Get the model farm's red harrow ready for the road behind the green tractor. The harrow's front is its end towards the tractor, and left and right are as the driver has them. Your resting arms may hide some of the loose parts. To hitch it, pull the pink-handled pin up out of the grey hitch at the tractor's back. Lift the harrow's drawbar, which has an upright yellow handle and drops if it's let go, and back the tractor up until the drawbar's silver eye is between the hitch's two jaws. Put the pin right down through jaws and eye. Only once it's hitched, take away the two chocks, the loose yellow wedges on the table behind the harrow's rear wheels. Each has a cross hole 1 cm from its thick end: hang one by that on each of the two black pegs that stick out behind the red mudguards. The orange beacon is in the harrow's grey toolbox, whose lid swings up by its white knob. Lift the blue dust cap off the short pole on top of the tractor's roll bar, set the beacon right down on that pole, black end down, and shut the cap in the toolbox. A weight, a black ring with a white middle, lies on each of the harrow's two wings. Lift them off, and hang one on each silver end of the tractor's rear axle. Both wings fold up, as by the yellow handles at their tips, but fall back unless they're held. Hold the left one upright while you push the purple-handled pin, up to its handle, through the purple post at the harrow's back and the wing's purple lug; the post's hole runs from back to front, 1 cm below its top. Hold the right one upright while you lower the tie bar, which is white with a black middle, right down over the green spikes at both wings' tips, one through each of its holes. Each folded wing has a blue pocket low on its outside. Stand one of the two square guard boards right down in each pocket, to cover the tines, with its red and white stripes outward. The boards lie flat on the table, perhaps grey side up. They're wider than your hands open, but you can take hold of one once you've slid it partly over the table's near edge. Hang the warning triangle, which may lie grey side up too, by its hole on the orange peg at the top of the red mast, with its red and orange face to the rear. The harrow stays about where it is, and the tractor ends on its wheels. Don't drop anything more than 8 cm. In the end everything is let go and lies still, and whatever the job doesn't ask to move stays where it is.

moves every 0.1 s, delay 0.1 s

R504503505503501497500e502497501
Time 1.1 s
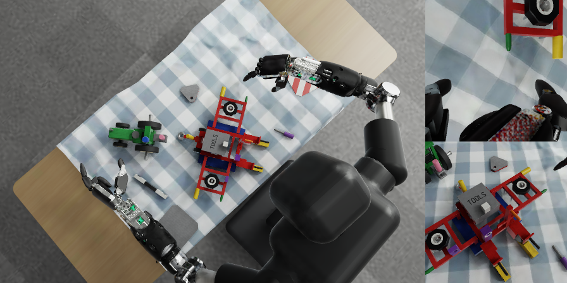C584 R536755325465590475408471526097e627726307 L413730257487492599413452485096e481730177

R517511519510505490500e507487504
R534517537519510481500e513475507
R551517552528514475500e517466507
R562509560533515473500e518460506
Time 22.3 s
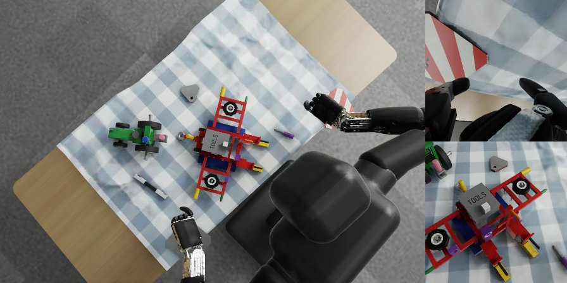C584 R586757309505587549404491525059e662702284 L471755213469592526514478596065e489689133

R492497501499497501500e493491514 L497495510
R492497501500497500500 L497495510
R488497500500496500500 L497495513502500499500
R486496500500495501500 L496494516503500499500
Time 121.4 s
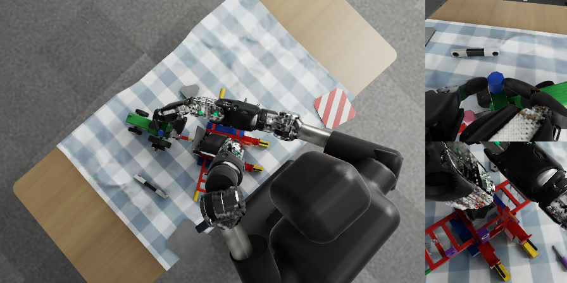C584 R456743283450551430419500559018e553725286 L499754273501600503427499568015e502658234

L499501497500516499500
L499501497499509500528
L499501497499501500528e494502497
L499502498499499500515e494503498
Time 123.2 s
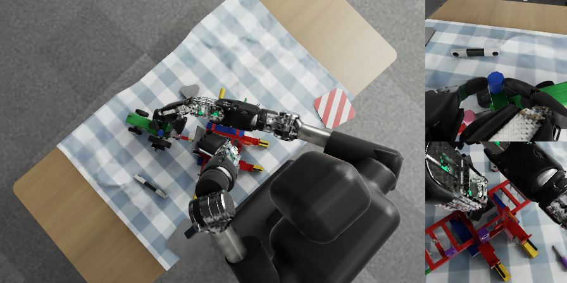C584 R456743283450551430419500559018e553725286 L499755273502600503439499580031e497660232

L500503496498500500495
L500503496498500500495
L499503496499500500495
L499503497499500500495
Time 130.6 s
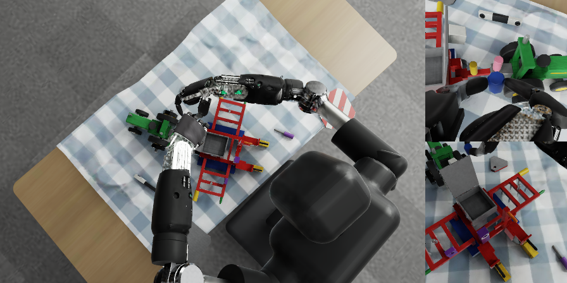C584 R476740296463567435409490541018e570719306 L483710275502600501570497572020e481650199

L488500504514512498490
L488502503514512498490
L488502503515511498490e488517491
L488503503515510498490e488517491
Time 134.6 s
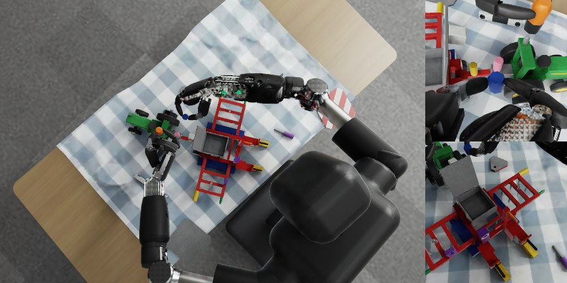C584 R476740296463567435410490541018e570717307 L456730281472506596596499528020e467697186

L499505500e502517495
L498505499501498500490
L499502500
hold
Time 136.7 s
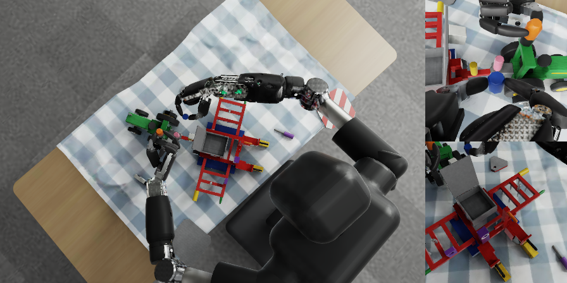C584 R476740296463567435409490541018e570716307 L455738281470502595596500530020e470710185

L500503499
L500503499
L500502499
L500502499
L500502499
L500502499
L500502499
L500502499
L500502499
L500502499499500500521
L500502499499500500521
L500502499499500500512
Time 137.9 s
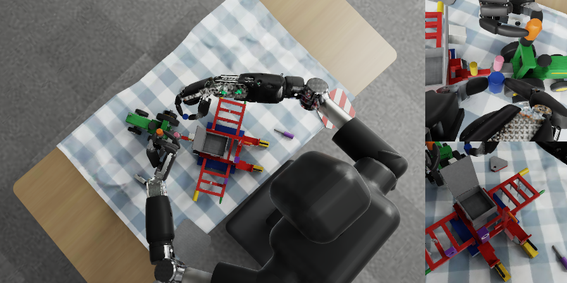C584 R476740296463567435409490541018e570716307 L455739281470503595596500530025e470710185

L499497501
L499497501
L499498501
R502495499502498501490 L501498498
R504489498504497501490 L503497496
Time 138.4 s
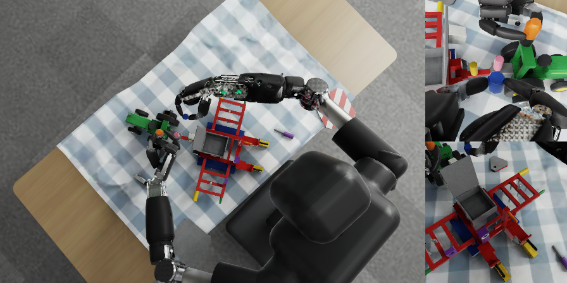C584 R476739296463567436409489540018e571715308 L456739281470504595596500530029e470710184

R505486496504496500490 L503499494
R505487496504496500490 L503500493
R505487497504497501490 L503500493e502506490
R504489498503497501490 L503500495e503508491
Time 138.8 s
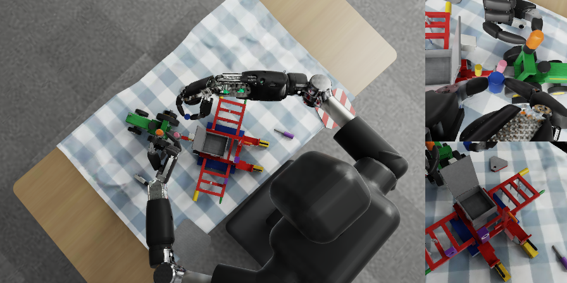C584 R478734294465570438408486536018e572713309 L457738279471503596596501529030e470709182

R505490496504496500490 L503502493500499498500
R506489495506495500490 L504501492500499497500
R506488495506495501490 L503500490500499497500
R506488495506495501490 L502499490500498497500
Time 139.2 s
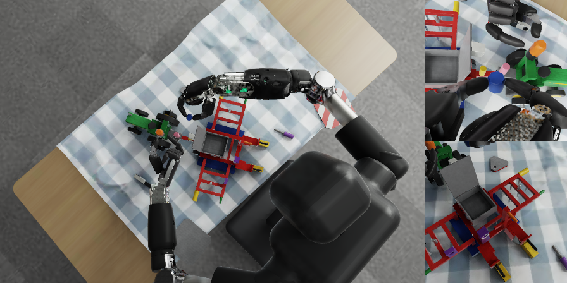C584 R480730293468574440406483529018e573710311 L458738276470504595595498530030e470710178

R507488495506495500490 L502499490499498497500
R504492497504497500490 L502499494e503506490
R505494495505496500490e503487504 L500501495499497495500e505509490
R508494493508494500490e504484505 L500503493500495490500
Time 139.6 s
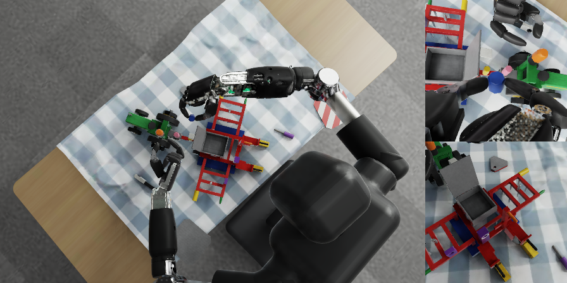C584 R482726291471578444404481522018e574707312 L458737273467506594594495533030e471710174

R509491493509492501490 L500502492500495489500
R507494494506494500490 L499501494499496493500
R508497493508494500490 L499501494499496492505
R510500491511492500490 L498501493499494489505
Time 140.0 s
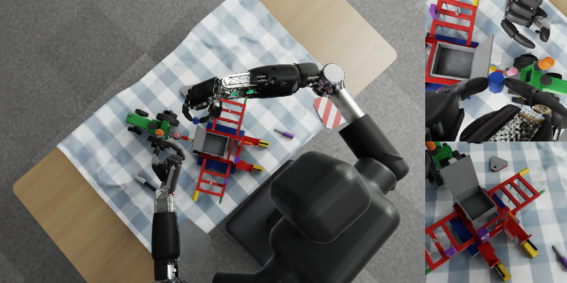C584 R485723289476583451403478511018e576701313 L458737271462510592591483539030e472712171

R509500490510492500490 L498502493499494489500
R509502491509493500490e503486502 L498502493499495489500e505506491
R510504490510492500490e503484502 L498502493499494489500e505507490
R509505491511492499490 L499502493499494489500
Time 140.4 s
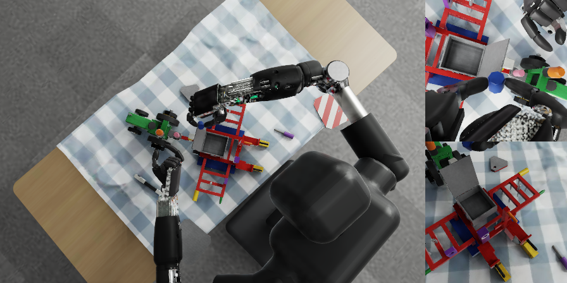C584 R489724285480590461403478497018e577697314 L457737268457518588583470547031e473712168

R508506491511492499490 L499502493499495488505
R509507491511492499490 L497501492499494488505
R509507491510492500490 L497502492499494489500
R508508492510492499490 L498502492499495489500
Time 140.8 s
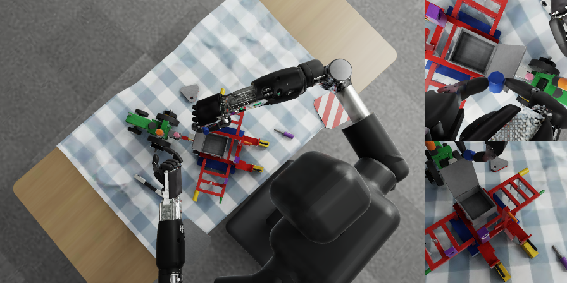C584 R493726282485595473404480483018e577694314 L456737265453526584572457554033e474713164

R507509492510492499490 L497502491499495489500
R507510491510492499490e497487498 L497501490499494489500
R506511491510493499490e496487497 L497502490499495489500
R506511493510493499490 L497502489499495489500
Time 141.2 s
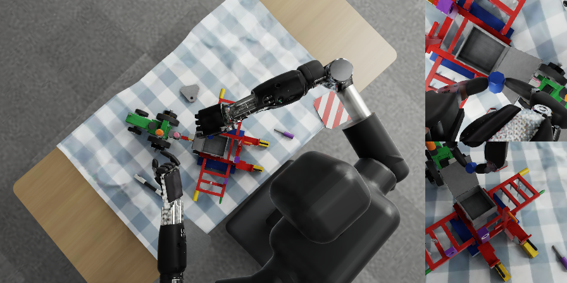C584 R495730279488598486406484470018e576691314 L455738262451535580560447560033e475712161

R505513492510492499490 L496502489499495489500
R503508494506495499490 L498501493499497493500
R503508494505495499490 L498501493499497494505
R504512495508494499490 L497501491499497492505
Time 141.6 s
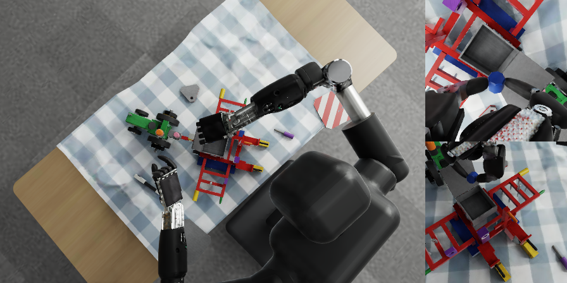C584 R497734277490599497409489461018e575688313 L454738258451542577549440563033e475711158

R504514493509494498490e492492495 L497502489499496491505
R503512494507495498490e492491495 L497502490500496492500
R503512495505495499490 L497502490500497493500
R502514496504496500490 L497501490499497493500
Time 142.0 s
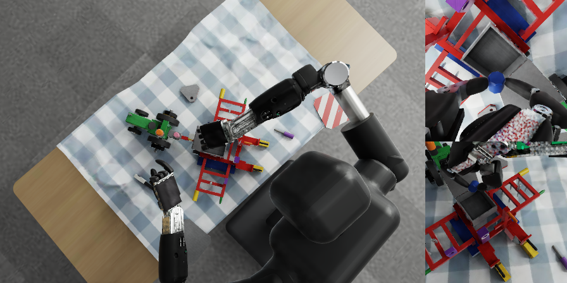C584 R499739275492599507412496453018e572686311 L452738255453548574538435566036e476710155

R502515496504497499490 L497501490499497493500
R502516496504497499490 L497502491500498493500
R502515496503497499490 L497502491500498493500
R502515497 L497502490499497492505
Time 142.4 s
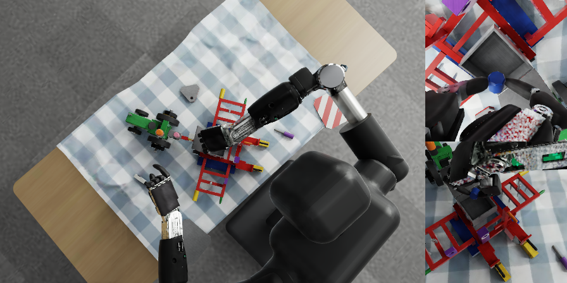C584 R499746274492599512414500449018e570688311 L451738251455553572527431567036e477708152

R501516498 L497502488499497492505
R500516499 L496502488499498493500
R500516499 L496502488499498493500
R500515499 L497501489499498493500
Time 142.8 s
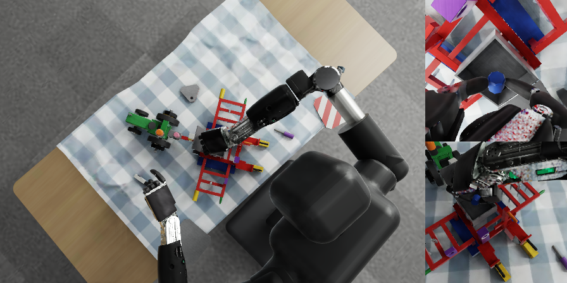C584 R499751274492599513414500448018e569690310 L449739246459559570517430569037e478706149

R501509499 L497501488499498493505
R500503499 L496502486499499493505
L495502486499499493500
L495502487499498493500
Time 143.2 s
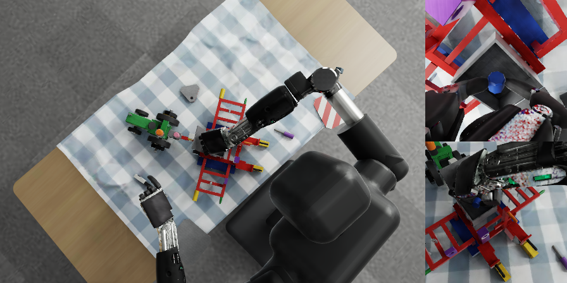C584 R499753274492599513414500448018e569692310 L448739242463563569509429570039e479704146

R500501498 L496501489499499494500
R500501498 L498501491499499495500
L497501492500499496506
L498502492500500497506
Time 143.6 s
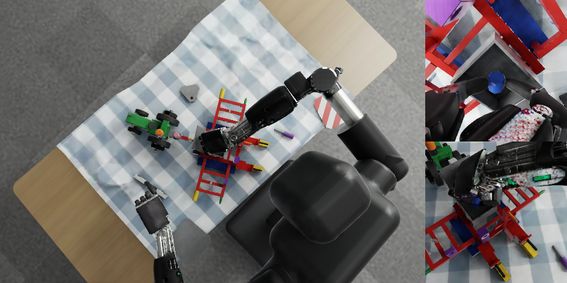C584 R499754274492599513414500448018e569692310 L446739238467566568502429570040e480701144

L497502491499500497500
L497502492499500497500
L497501493499500497500
L498501494
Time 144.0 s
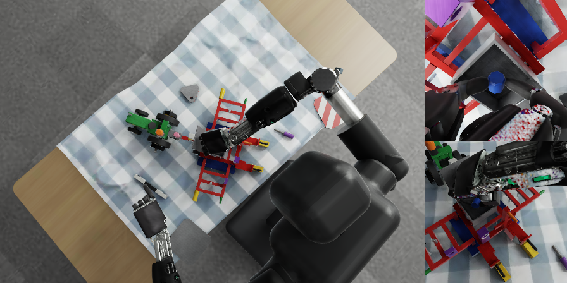C584 R499754274492599513414500448018e569692310 L445740235470568567499429571042e481699143

L498501494499500498500
L498501494
L498501495500500498500
L499501496e503502497
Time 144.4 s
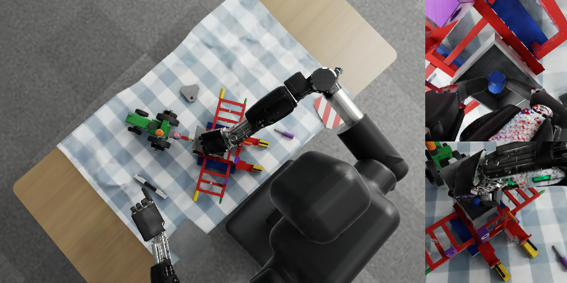C584 R499754274492599513414500448018e569692310 L444740233472569567497430571042e482697142

L498501496500499498500
L499502496
L500502496499500498500
L499502496499500498500
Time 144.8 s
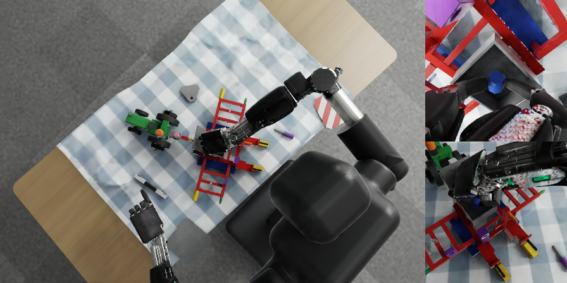C584 R499754274492599513414500448018e569692310 L444740231473570567495430571042e482697141

L498501496500500498500
L498501495
L499501495499500498500
L499501496
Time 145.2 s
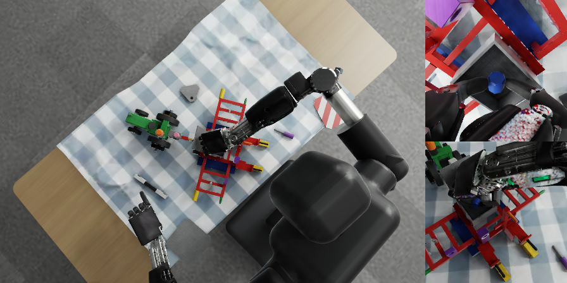C584 R499754274492599513414500448018e569692310 L443740230475570566494430572042e483696140

L499501497
L499501498
hold
hold
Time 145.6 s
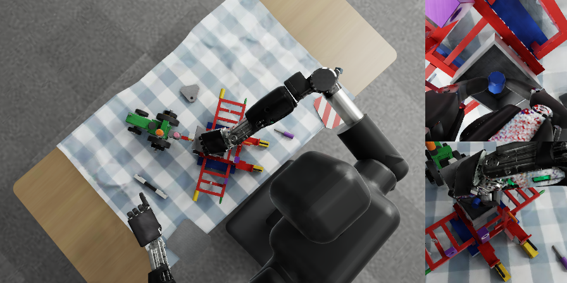C584 R499754274492599513414500448018e569692310 L443740229476571566493431572042e483696140

hold
R500500500500500500521
R500500500500500500521
R500500500500500500513
R500500500500500500505
hold
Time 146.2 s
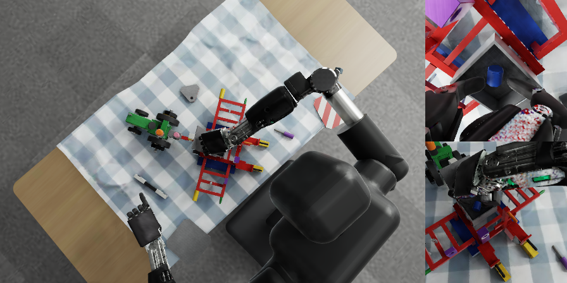C584 R499754274492599513414500448027e569692310 L443740229476571566493431572042e483696140

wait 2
R500494501
R501488501
R500484503
R502486506500502502509
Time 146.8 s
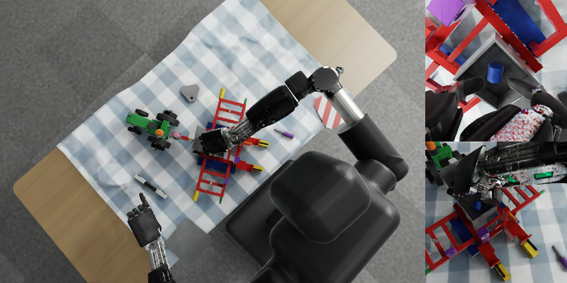C584 R500751274493599513414500448027e570691310 L443740229476571566493431572042e483696140

R504487509500503504509
R505488510499503504506
R504488510499503504500
R503491507500502502500
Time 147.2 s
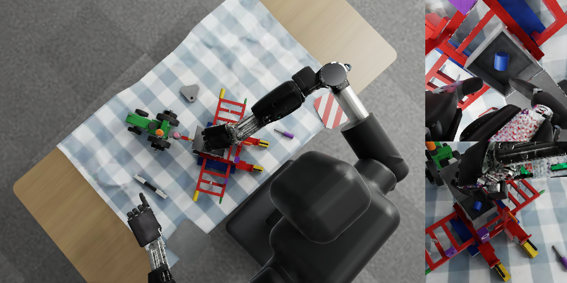C584 R501746277489599512413496451032e573688312 L443740229476571566493431572042e483696140

R502495505500501502513
R502496505500502502513
R502497505500502502508
R502497504499502502500
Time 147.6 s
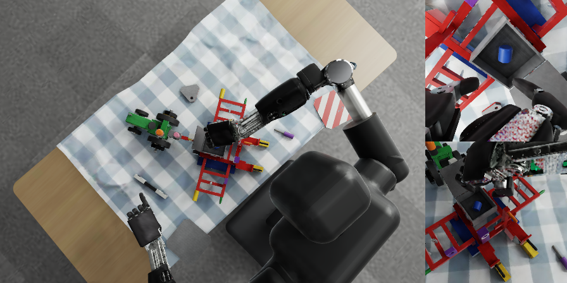C584 R502744279486598512412493453041e576687313 L443740229476571566493431572042e483696140

R502498504499502502500
R502498505500502502500
R502498504500501502500
R502498504499501502500
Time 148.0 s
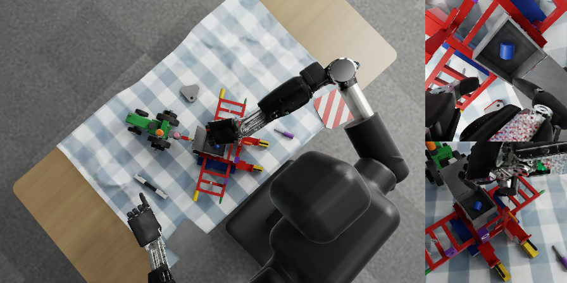C584 R503743280484598512411491455041e578687314 L443740229476571566493431572042e483696140

R502498504499502502500
R502498504
R502498504500501502500
R502498504500502502500
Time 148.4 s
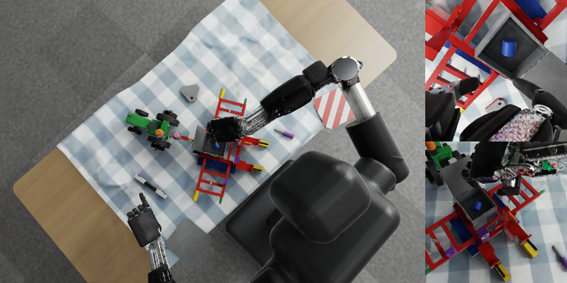C584 R504743281481598512411488457041e580687315 L443740229476571566493431572042e483696140

R502498505
R501498504500501502500
R501498503
hold
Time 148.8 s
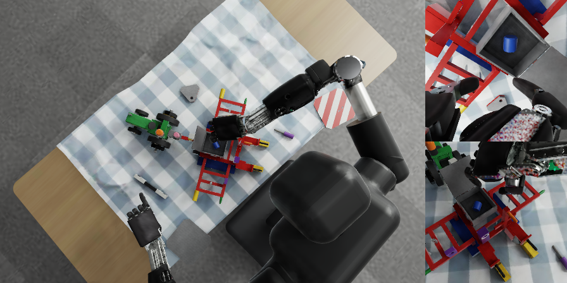C584 R504742282479597512410486458041e582687315 L443740229476571566493431572042e483696140

hold
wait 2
R500500500499500500500e501502501
R500501500497501501500e504506502
R501503501494502503500e508511504
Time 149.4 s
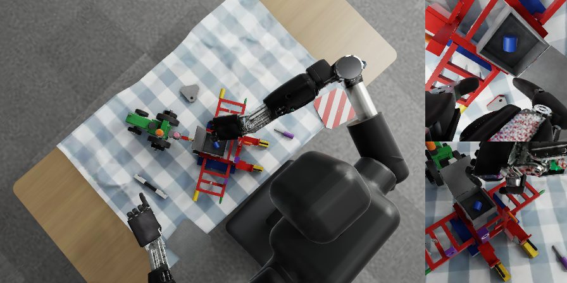C584 R504742282479597511410485458041e583688316 L443740229476571566493431572042e483696140

R502504502491502505500e514516505
R504505504489503506500e519521506
R506505508488505507500e523524506
R508505512487506508500e528526504
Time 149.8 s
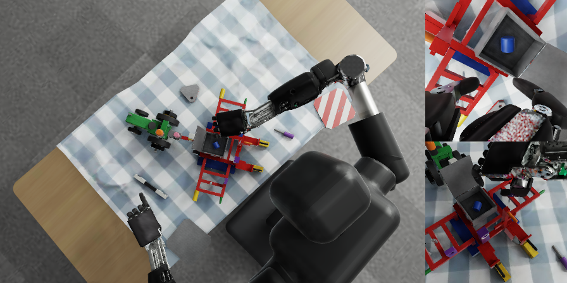C584 R505743284471596499411473465041e589695318 L443740229476571566493431572042e483696140

R509505517487508510500e532526503
R512504523488510511500e536525500
R516504529490512510500e540523498
R521504535492513510500e542520495
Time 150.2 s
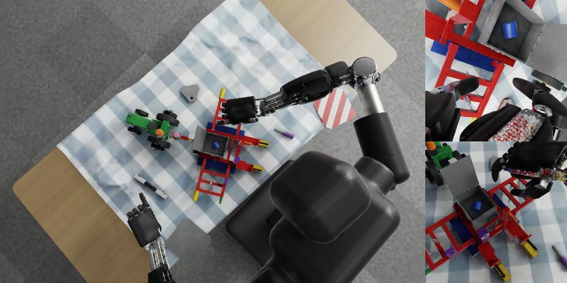C584 R509745292456589487413454482041e602705318 L443740229476571566493431572042e483696140

R525504540494513511500e544515493
R529504543496514510500e544510490
R533503544499514509500e542505489
R536501543502514508500e541500487
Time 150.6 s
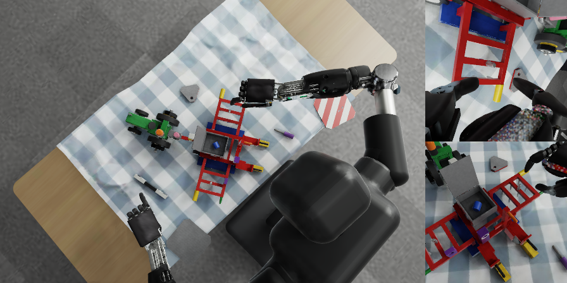C584 R520746308440580491420440503041e620711315 L443740229476571566493431572042e483696140

R538499541504513506500e537495487
R538498537505511505500e533491487
R537496534506509504500e529488488
R534495530507507503500e525486489
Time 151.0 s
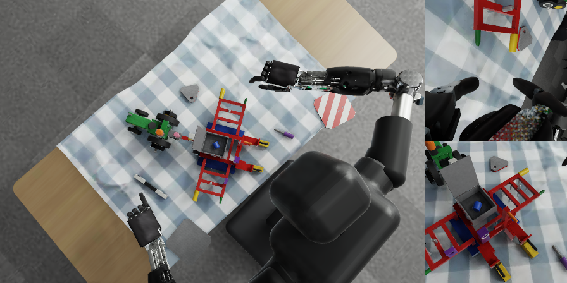C584 R535745325432573507428432512041e634708310 L443740229476571566493431572042e483696140

R530494525508506502500e520486490
R526494520507505501500e516486491
R522494515506503501500e513487493
R517495511505502500500e509489495
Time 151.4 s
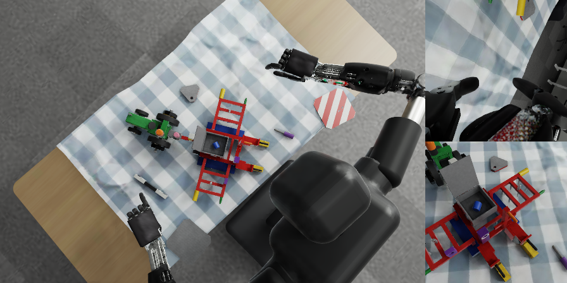C584 R547742335431569520431428510041e642703306 L443740229476571566493431572042e483696140

R511496508504501500500e506492496
R506497504e503495498
R503499502e501498499
hold
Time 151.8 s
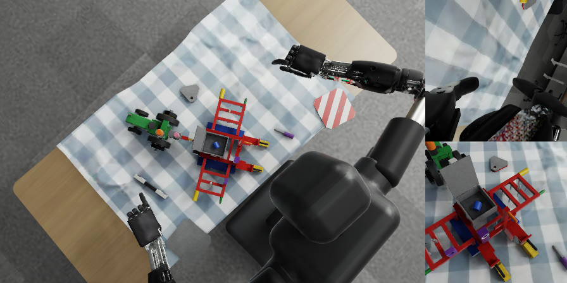C584 R550740338431568524431428508041e645700305 L443740229476571566493431572042e483696140

hold
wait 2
L505498508497503495500
L509497516493506491500
L512493523492508491500
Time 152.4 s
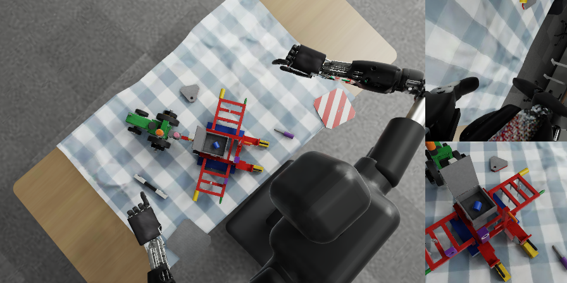C584 R551740338431568524431428507041e645700305 L444741231482575563491435575043e482696141

L513493526491509490500
L514493528491510488500
L514492528491510488500
L514492528491510489500
